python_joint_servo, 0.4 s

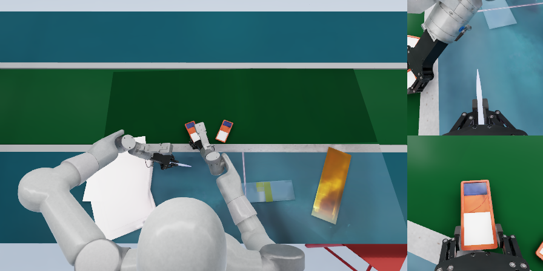R joints 18 -2 -29 -70 10 35 -3, 563 22 33, 71 34 -62, 43 -90 1, 52. L joints -82 44 122 -76 -56 -13 -46, 411 113 100, -6 -74 -67, -100 7 0, 7. Camera 37 -26 1227, 42 1 -91, 3 -100 0
right.servo_j([0.320, -0.027, -0.506, -1.224, 0.167, 0.605, -0.050])
right.gripper.move(0.052)
left.servo_j([-1.429, 0.772, 2.136, -1.319, -0.985, -0.233, -0.808])
left.gripper.move(0.007)

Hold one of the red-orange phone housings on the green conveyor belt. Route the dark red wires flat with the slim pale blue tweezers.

right.servo_j([0.425, -0.032, -0.580, -1.074, 0.268, 0.538, -0.088])
right.gripper.move(0.012)
left.gripper.move(0.000)
